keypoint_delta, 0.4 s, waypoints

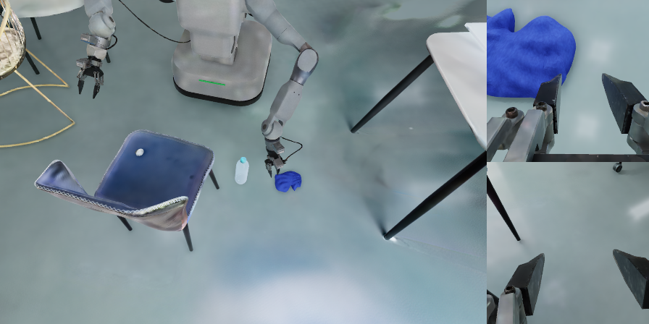R -613 1080 955, -26 64 -72, -94 0 34, 66. L 252 1521 824, 15 93 -34, -91 0 -41, 37. Camera 1610, 5 86 51, 100 -6 0

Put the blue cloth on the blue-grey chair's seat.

R500500500504499499496500501 L514549469517499500503499507
